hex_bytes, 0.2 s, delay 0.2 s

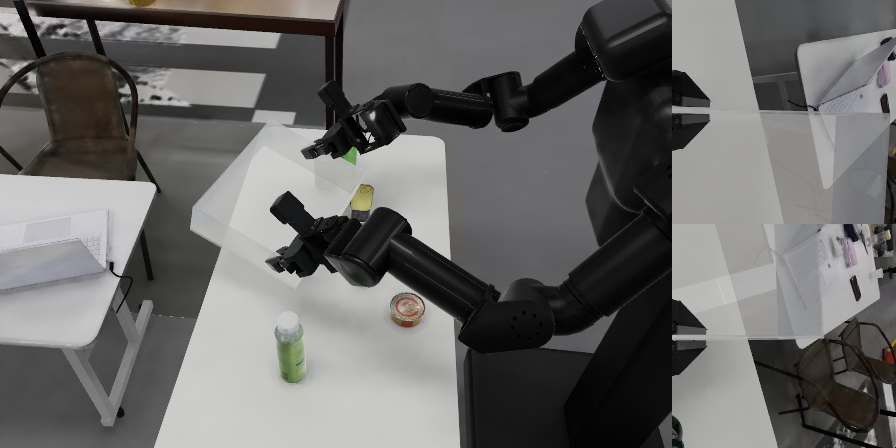R -63 846 1107, -75 60 29, 39 4 92, 4. L -122 876 779, -68 65 34, 42 -5 91, 6. Camera 1050, 0 70 71, 100 0 0

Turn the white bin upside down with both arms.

8817AD7FA8829A07A5FFF7EC7D97ED86872C7CCF5A
